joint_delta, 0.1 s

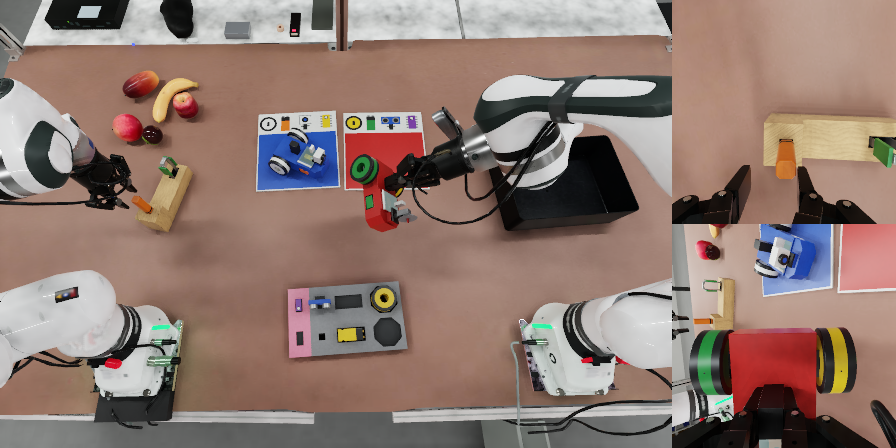R joints 17 -11 25 -149 90 140 -33, 309 -101 238, -4 77 -64, 2 -64 -77, 19. L joints 19 -34 -19 -167 -15 134 -64, 311 548 175, -3 0 -100, 98 -21 -3, 42. Camera -56 18 936, 36 1 -93, 0 -100 -2

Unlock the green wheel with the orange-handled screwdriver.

R527646531598678535336481 L498512502512498503491500
